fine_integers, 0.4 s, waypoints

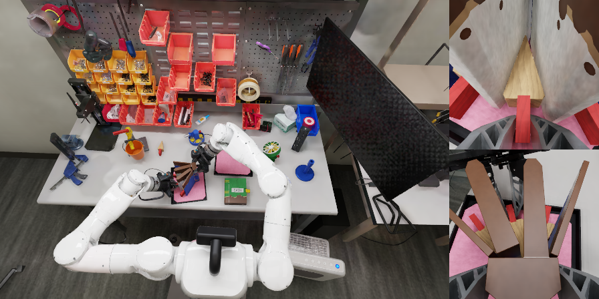R 456 152 125, -20 56 -81, 94 35 1, 44. L 396 251 30, 36 -48 -80, -80 -59 0, 10. Camera -113 -34 1198, 54 3 -84, 7 -100 1
45579,15172,12507,-14757,-21257,-4926,4401,39615,25110,2986,24441,-12342,8184,979

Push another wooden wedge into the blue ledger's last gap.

45472,15075,12220,-14716,-21272,-4875,0,39538,24851,2776,24354,-12471,8180,2238
